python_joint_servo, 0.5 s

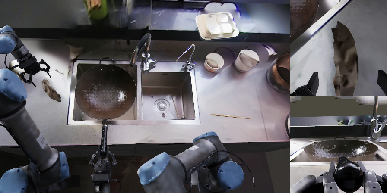R joints 24 -138 -93 -130 24 180, 158 117 259, 100 0 0, 0 -100 0, 36. L joints -69 -126 -85 -100 79 166, 525 459 258, -53 -41 -74, -62 79 0, 88. Camera 0 0 1396, 36 -9 -93, -4 -100 8
right.servo_j([0.424, -2.412, -1.619, -2.266, 0.423, 3.136])
right.gripper.move(0.036)
left.servo_j([-1.200, -2.198, -1.488, -1.741, 1.378, 2.904])
left.gripper.move(0.088)

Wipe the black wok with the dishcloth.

right.gripper.move(0.000)
left.servo_j([-1.203, -2.227, -1.553, -1.648, 1.375, 2.901])
left.gripper.move(0.084)
